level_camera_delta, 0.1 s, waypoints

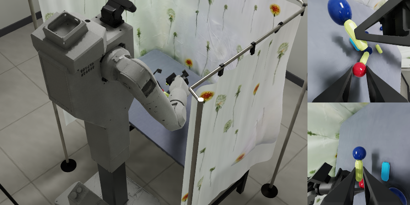R 103 1909 2031, -28 64 72, 58 71 -40, 18. L 42 1952 1999, 75 57 -33, 8 -58 -81, 33. Base. Head 0 57. Camera 1989, 0 72 70, 100 0 0

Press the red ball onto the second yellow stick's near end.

R500500500500500500486 L505493505495499501486 B500500500 E500500
